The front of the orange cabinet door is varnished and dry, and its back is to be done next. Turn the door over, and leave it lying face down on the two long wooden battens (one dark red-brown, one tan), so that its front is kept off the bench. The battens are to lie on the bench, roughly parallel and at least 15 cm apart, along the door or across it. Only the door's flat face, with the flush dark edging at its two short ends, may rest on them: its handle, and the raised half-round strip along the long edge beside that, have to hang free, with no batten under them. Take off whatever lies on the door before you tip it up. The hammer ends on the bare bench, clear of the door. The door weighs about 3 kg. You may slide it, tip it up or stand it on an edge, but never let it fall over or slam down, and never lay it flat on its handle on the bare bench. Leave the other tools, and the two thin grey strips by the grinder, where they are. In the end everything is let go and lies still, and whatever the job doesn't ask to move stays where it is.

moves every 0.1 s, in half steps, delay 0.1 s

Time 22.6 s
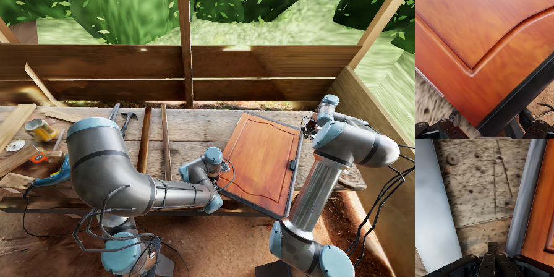C551 R667731444500600500402500522000 L506735354499600500534500406087

R496504549 L559500461499484498500
R493504557 L569500458499482498500
R493506562 L577498456499482498500
R494506564 L580498455500480500500
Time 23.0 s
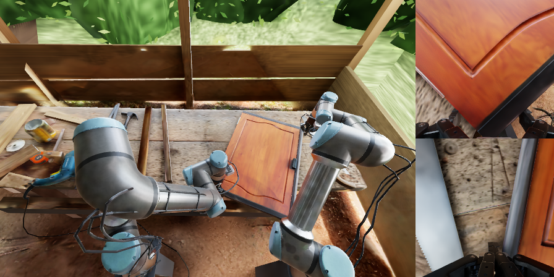C551 R667730449500600500402500522000 L512735350499600500540500409087

R493506562 L581498456500480500500
R500500500 L500500500500500500500
R500500500
R501500488 L484500508
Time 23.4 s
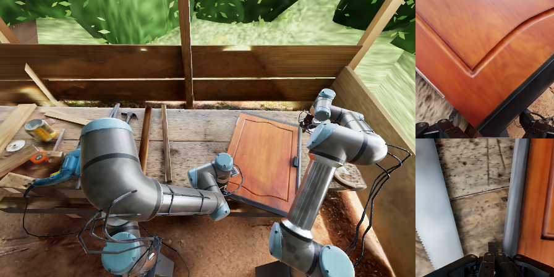C551 R667731455500600500402500522000 L517735347499600500544500410087

R502498495 L482500509
L488500506
L493500504
L496498502
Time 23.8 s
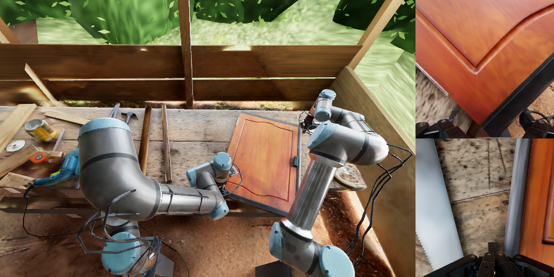C551 R667731454500600500402500522000 L515735348500600500543500410087

hold
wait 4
R498504501 L508500494500496500500
R494508501 L517500489500494500500
R496508509 L526500485500492500500
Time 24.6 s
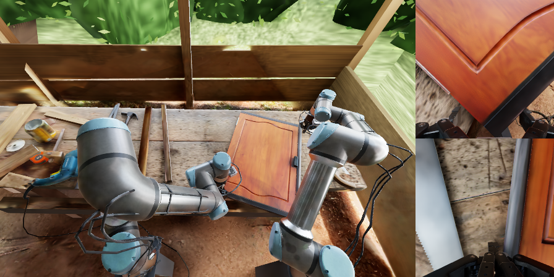C551 R667731454500600500402500522000 L515735348500600500543500410087

R496508513 L533498481500490500500
R497508520 L539498480500490500500
R498508523 L541498479500490500500
R500508527 L546498476500490500500
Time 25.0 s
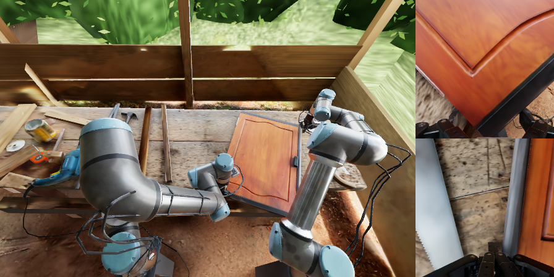C551 R667731456500600500402500522000 L518735346500600500546500411087

R498508528 L547498478500492500500
R498508526 L544498480500492500500
R498508523 L540498482500492500500
R501492515 L522492482
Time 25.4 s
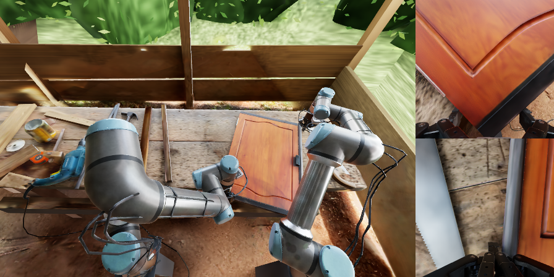C551 R668731459500600500402500522000 L523734344499600500550501413087

R505476509 L503486480
R505440502 L496456484
R506406499 L493424486
R499372471500500500540 L481384498500498500478
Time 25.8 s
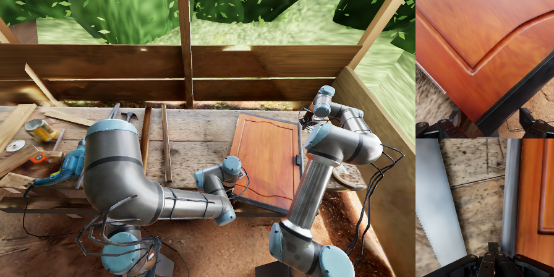C551 R668727460500600500402500522000 L524731342500600500552501414087

R490346445500502500540 L472352512500498500478
R470362398500502500540 L439366552500482500478
R457384358500502500540 L408390588500466500490
R444408329500502500540 L379430620500454500494
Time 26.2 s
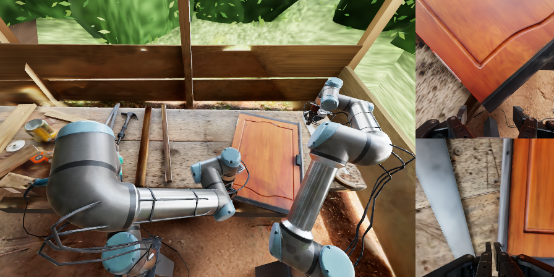C551 R666709453500600500402500522022 L519715345499600500555501416065

R439426311500502500540 L363458640500446500500
R435436302500502500540 L353478652500442500500
R432442297500504500540 L347490657500440500500
R437446306500504500540 L346494660500440500500
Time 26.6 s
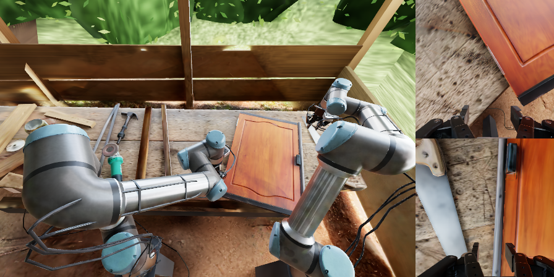C551 R659700430500600500403500523053 L502710362500600500572501431065

R440450317500502500535 L344500661500440500500
R449460348500502500520 L342500661500440500500
R458470378500502500510 L342502661500440500500
R472480418500500500507 L342502661500440500500
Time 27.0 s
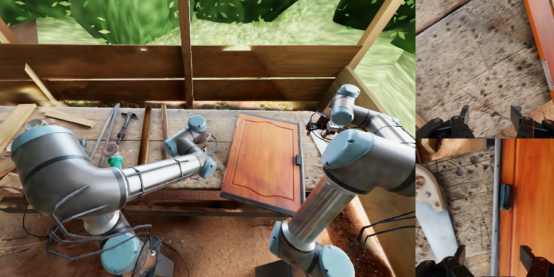C551 R653694412500600500403500524083 L486710379500600500586501449065

R483490450 L342502661500440500500
R491496473 L342502661500440500500
R495500487 L342502661500440500500
R496500493 L343502663499440498500
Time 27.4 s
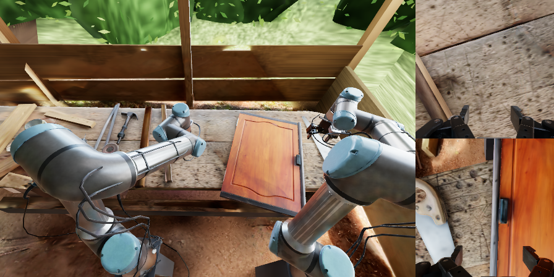C551 R651692404500600501403500524088 L467710399500600500596501472065

R498502496 L341502664497440499500
L341502664497440499500
L342504661498440501500
L358528644500446500500
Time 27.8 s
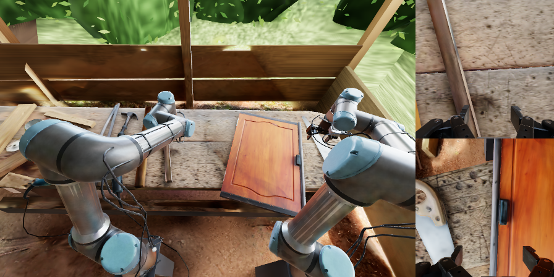C551 R650692403500600501403500524088 L446710421500600500600500499065

L374554627500452500500
L410570591500466500500
L441578560500478500500
L468562534500488500500
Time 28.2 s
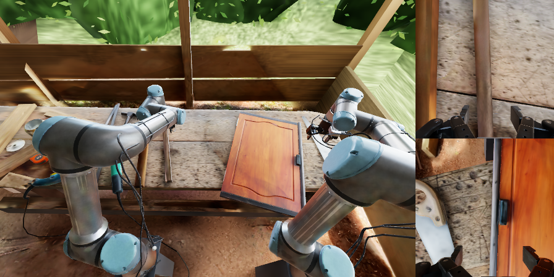C551 R650692403500600501403500524088 L432716435500600500598500518065

L485544519
L494526510
L498514505
L499508503
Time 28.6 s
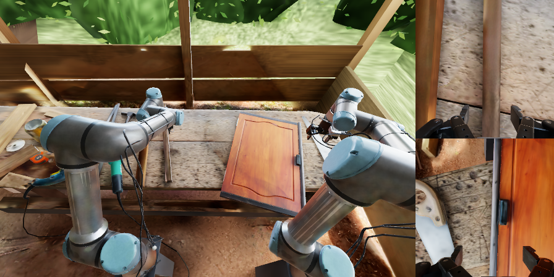C551 R650692403500600501403500524088 L430720437500600500598500520065

L501504502
hold
hold
hold
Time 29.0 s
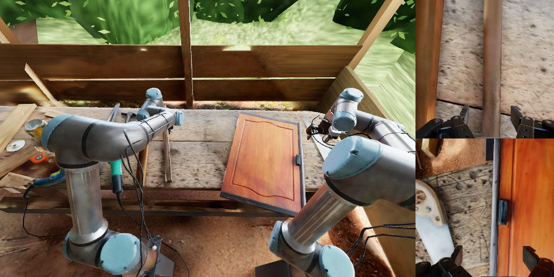C551 R650692404500600500403500524088 L430721437500600500598500520065

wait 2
L503514501
L503528501
L505544502
L506558499
L508560498
L505558497
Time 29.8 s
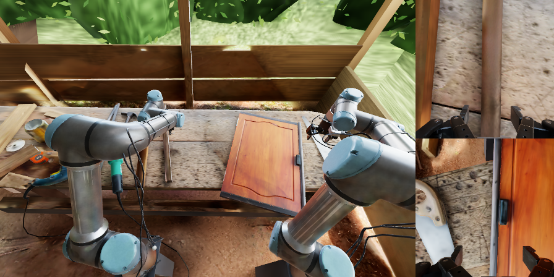C551 R650692404500600500403500524088 L430726438500600500598500520065

L505542497
L503528496
L503516496500500500460
L501510497500500500460
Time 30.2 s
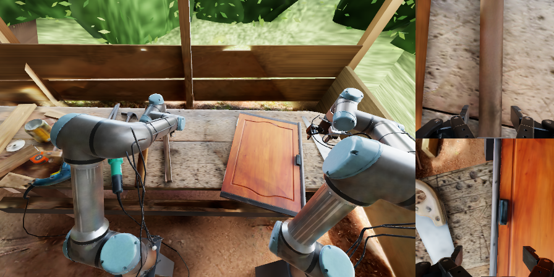C551 R650692404500600500403500524088 L431731438500600500598500520065

L501506497500500500460
L501504497
L501502497500500500460
L500500500500500500465
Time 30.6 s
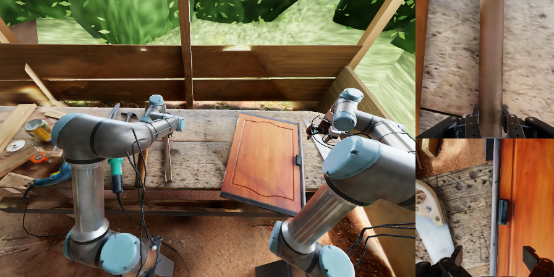C551 R650692404500600500403500524088 L431732437500600500598500520034

L499500498500500500466
L499500498498500501466
hold
hold
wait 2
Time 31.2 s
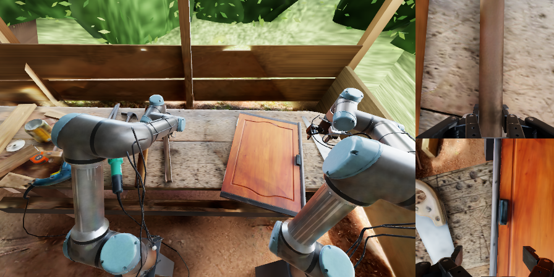C551 R650692404500600500403500524088 L431732437500600500598500520034

L500480500
L500460500
L500430500
L502400504
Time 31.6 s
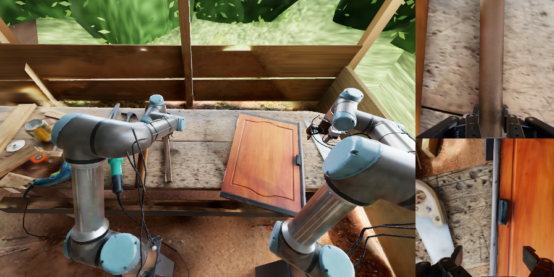C551 R650692404500600500403500524088 L431731437499600499598501520034

L500396504
L500402504
L500428504
L500450504
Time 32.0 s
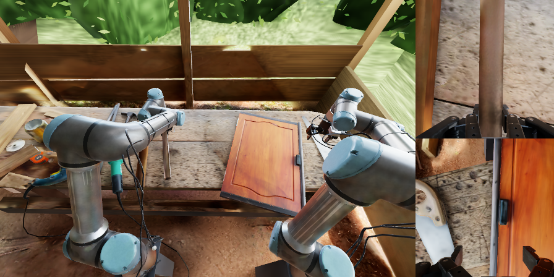C551 R650692404500600500403500524088 L431719437499600499598501520034

L500468504
L500478504
L499486503
L501492502
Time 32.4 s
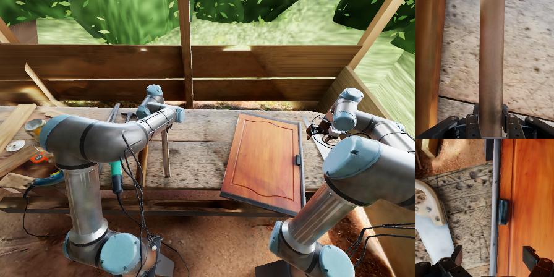C551 R650692404500600500403500524088 L431716437499600499598501520034

hold
hold
L500504500
L500506500
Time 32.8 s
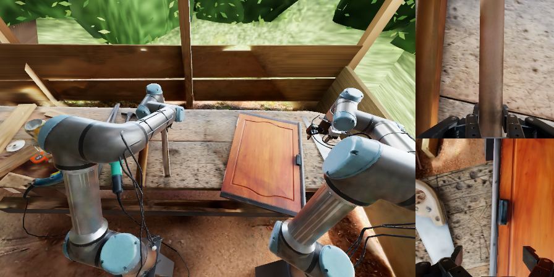C551 R650692404500600500403500524088 L431715437499600500598501520034

L500506500
L523496497500504500490
L546488494500508500490
L594478490500518500490
L635466487500526500490
L673468483500532500490
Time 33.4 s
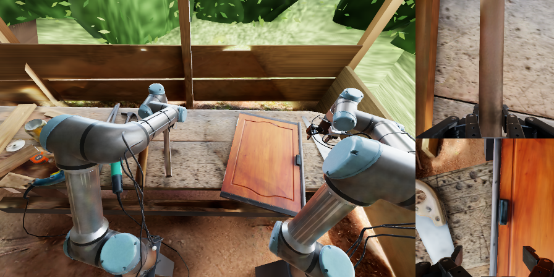C551 R650692404500600500403500524088 L436714437499600500598501517034

L700472483500536500490
L718482483500538500490
L728488480500540500490
L732494480500542500490
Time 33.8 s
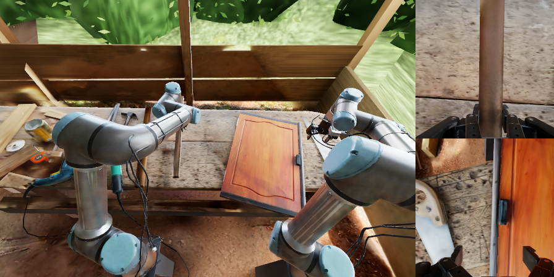C551 R650692404500600500403500524088 L459711435500600500600500503034

L734500479498542501490
L730508479500542500490
L725518479498544501490
L678556483500532500490
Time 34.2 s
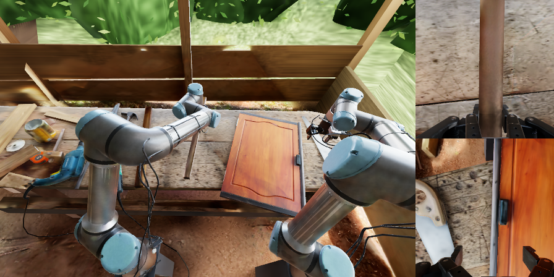C551 R650692404500600500403500524088 L487710433500600500599500486034

L632592486500522500490
L580606490500512500490
L545608495500506500490
L522594495
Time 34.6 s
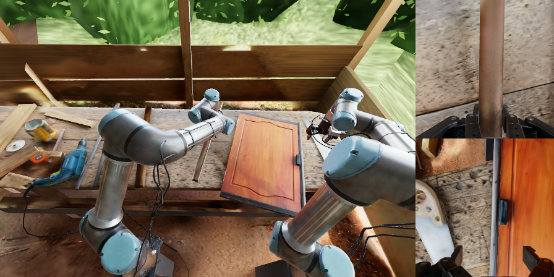C551 R650692404500600500403500524088 L506720432500600500597500475034

L509578495
L503554496
L501534497
L499520498498500501532
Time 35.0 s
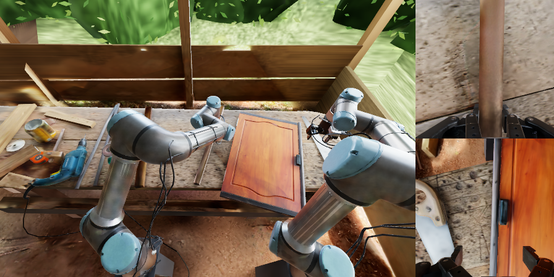C551 R650692404500600500403500524088 L507729432500600500597500474034

L499512498498500501532
L499508498498500501532
L499504498500500500532
L499504498500500500525
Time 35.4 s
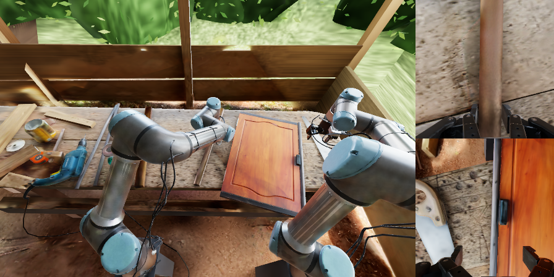C551 R650692404500600500403500524088 L507730432499600500597501474049

L499502498500500500509
hold
hold
hold
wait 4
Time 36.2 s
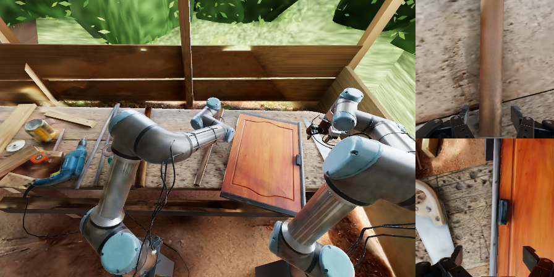C551 R650692404500600500403500524088 L507730431499600500597501474066

L503474501
L503448501
L494398501
L487354502
L435356500500494500512
L385368498500488500512
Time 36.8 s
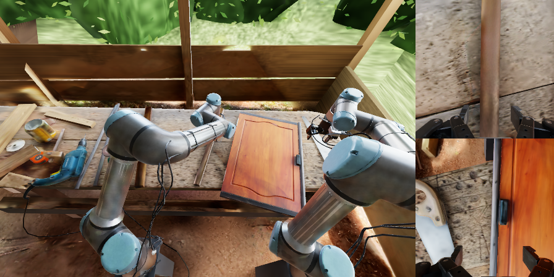C551 R650692404500600500403500524088 L506721431499600500597501474066

L334408497500482500512
L300444495500480500512
L279474494500478500500
L269490492500476500500
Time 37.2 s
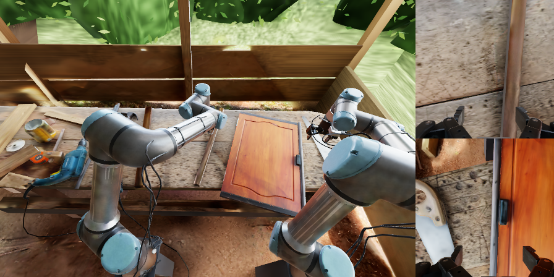C551 R650692404500600500403500524088 L486708431499600500598501481078

L265498492500476500500
L263500493500476500500
L262502491500476500500
L262502491500476500500
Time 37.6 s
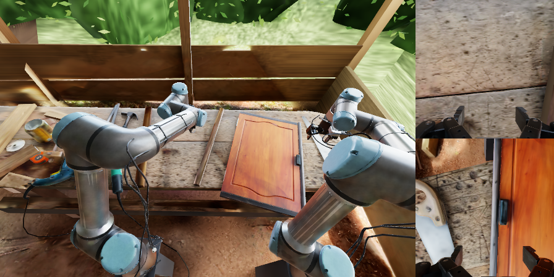C551 R650692404500600500403500524088 L461708430499600499600501490078

L262504491500474500500
L262504491502474499500
L262504491502474499500
L260504492502474499500
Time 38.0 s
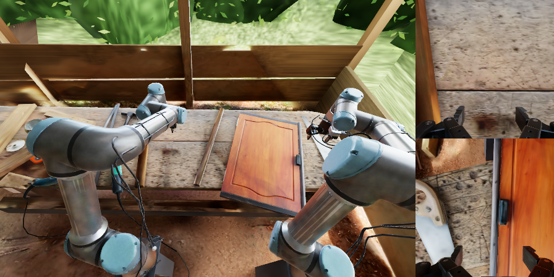C551 R650692404500600500403500524088 L433709430499600499600501501078

L285532493500478500500
L309558492500480500500
L364578493500486500500
L410586495500492500500
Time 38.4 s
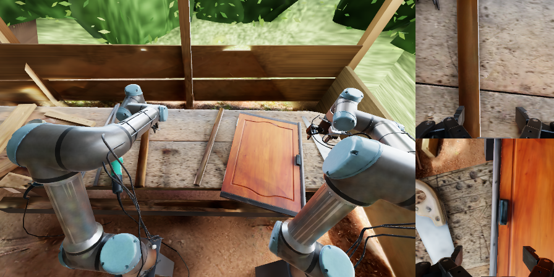C551 R650692404500600500403500524088 L407711429500600500599500510078

L449568497
L472546498
L486526498
L493514499
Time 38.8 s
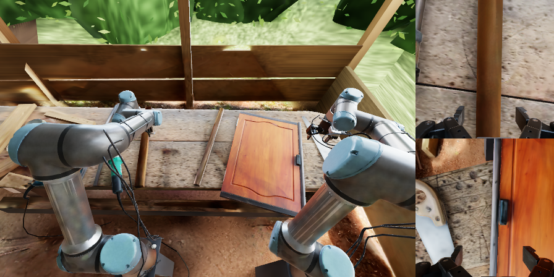C551 R650692404500600500403500524088 L399720428500600500599500513078

L495508498
L497504499
hold
hold
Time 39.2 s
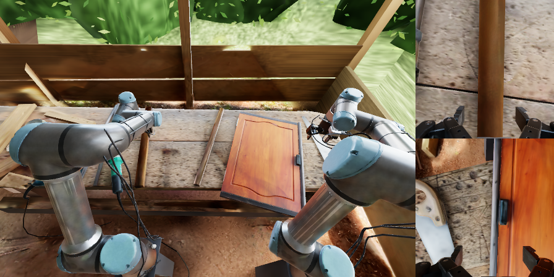C551 R650692404500600500403500524088 L398721428500600500599500513078

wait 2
L502514499
L503528501
L504544500
L505556502
L507556501
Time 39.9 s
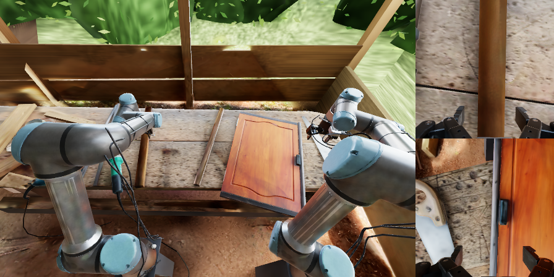C551 R650692404500600500403500524088 L398724428500600500599500513078

L507554501
L507540501
L505526502
L504514500500500500460
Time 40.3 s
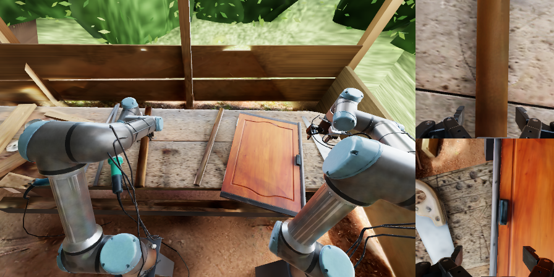C551 R650692404500600500403500524088 L398730428500600500599500513078

L504506500500500500460
L503504501500500500460
hold
L503500501500500500460
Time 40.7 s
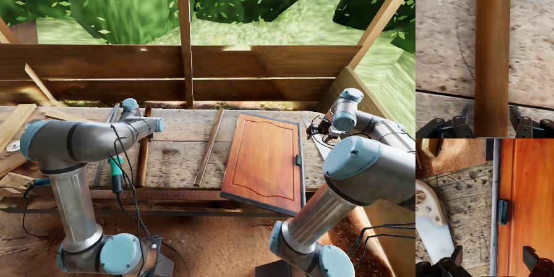C551 R650692404500600500403500524088 L399732428500600500599500513047

L503500501500500500460
L503500501500500500460
L503500501500500500460
L500500500500500500460
